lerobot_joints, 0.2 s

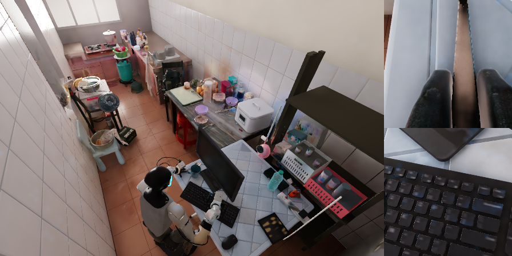R joints -7 -48 -29 -25 45 66 30, 278 -236 143, 72 36 -59, 36 -92 -12, 79. L joints -34 23 -3 6 -5 49 -22, 389 122 33, 73 -31 -61, -41 -91 -2, 13. Camera -290 -469 1364, 58 44 -68, 61 -79 0
{"right_j1.pos": -6.8, "right_j2.pos": -48.0, "right_j3.pos": -29.4, "right_j4.pos": -25.0, "right_j5.pos": 45.3, "right_j6.pos": 66.2, "right_j7.pos": 30.3, "right_grip.pos": 96, "left_j1.pos": -34.1, "left_j2.pos": 22.5, "left_j3.pos": -2.7, "left_j4.pos": 6.5, "left_j5.pos": -4.9, "left_j6.pos": 48.6, "left_j7.pos": -21.6, "left_grip.pos": 16}

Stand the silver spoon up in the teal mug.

{"right_j1.pos": -6.8, "right_j2.pos": -48.0, "right_j3.pos": -29.4, "right_j4.pos": -25.0, "right_j5.pos": 45.3, "right_j6.pos": 66.2, "right_j7.pos": 30.3, "right_grip.pos": 97, "left_j1.pos": -33.9, "left_j2.pos": 22.9, "left_j3.pos": -2.4, "left_j4.pos": 5.5, "left_j5.pos": -5.1, "left_j6.pos": 49.3, "left_j7.pos": -21.8, "left_grip.pos": 0}
